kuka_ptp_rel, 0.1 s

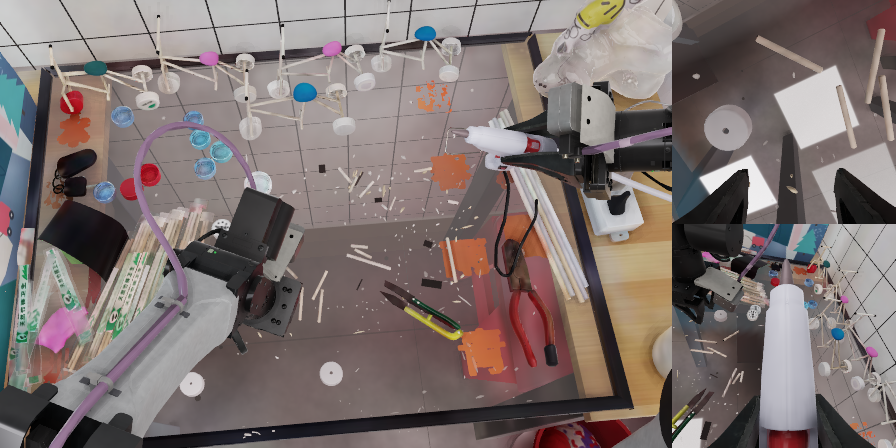R joints -17 102 94 -81 -65 -107, 357 -180 281, 27 87 -42, 95 -16 28, 24. L joints -25 94 52 -37 0 0, 282 101 53, 19 -8 -98, -41 -91 0, 44. Camera 56 28 853, 38 -3 -93, -8 -100 0

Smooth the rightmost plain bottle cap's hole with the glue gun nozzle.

R: GRIP(9.3)
L: PTP_REL {A1 -2.88, A2 -1.22, A3 -0.43, A4 -0.95, A5 -0.28, A6 -1.64}
L: GRIP(44.2)
